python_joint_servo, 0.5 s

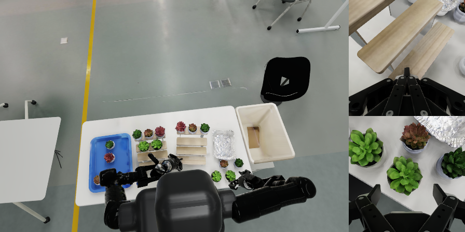R joints 29 -70 -19 103 -113 -8 -12, 161 -364 81, 29 19 -94, 58 -82 1, 88. L joints -35 5 -3 -87 -62 27 -28, 288 -31 69, 37 -53 -76, -82 -57 0, 0. Camera 24 4 1356, 41 0 -91, -4 -100 -1
right.servo_j([0.500, -1.224, -0.333, 1.797, -1.969, -0.143, -0.205])
right.gripper.move(0.088)
left.servo_j([-0.603, 0.084, -0.046, -1.519, -1.080, 0.469, -0.488])
left.gripper.move(0.000)

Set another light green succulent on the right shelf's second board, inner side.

right.servo_j([0.496, -1.210, -0.338, 1.790, -1.957, -0.155, -0.209])
